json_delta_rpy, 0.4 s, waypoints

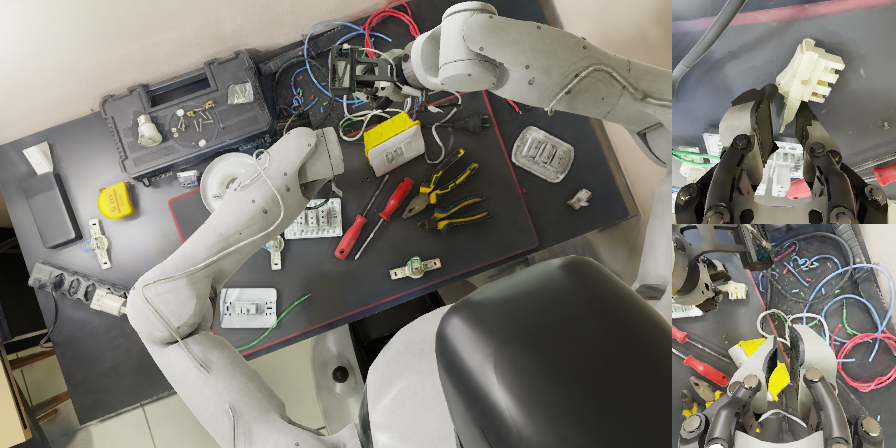R 504 -22 206, 22 53 -82, 93 -38 0, 9. L 412 98 14, 0 0 -100, -9 -100 0, 13. Camera 250 111 1110, 6 -2 -100, -34 -94 0

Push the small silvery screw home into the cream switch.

{"right": {"position": {"x": 0.0, "y": 0.0, "z": 0.2}, "rotation": {"roll": -0.1, "pitch": 0.0, "yaw": 0.1}}, "left": {"position": {"x": 0.6, "y": 0.5, "z": -0.4}, "rotation": {"roll": 0.1, "pitch": -0.1, "yaw": -0.1}, "grip": 0.24}}
